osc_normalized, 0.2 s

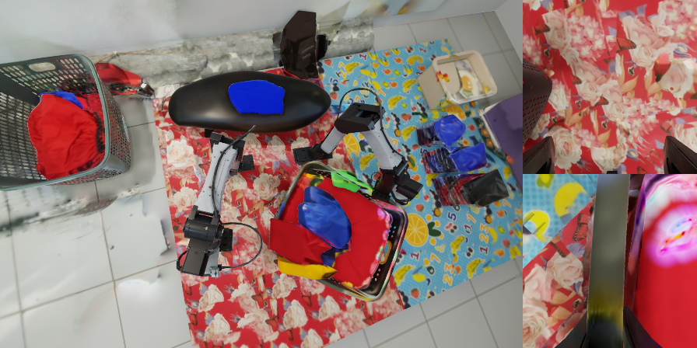R -275 -422 335, -39 -32 -87, -76 64 10, 17. L -323 313 450, -34 -9 -93, 13 98 -14, 69. Camera -214 241 1160, 15 -16 -98, -17 -98 13

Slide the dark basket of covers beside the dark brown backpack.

[-0.006, 0.005, 0.016, -0.008, -0.006, -0.003, 1.00, 0.000, 0.000, 0.000, 0.000, 0.000, 0.000, -0.41]
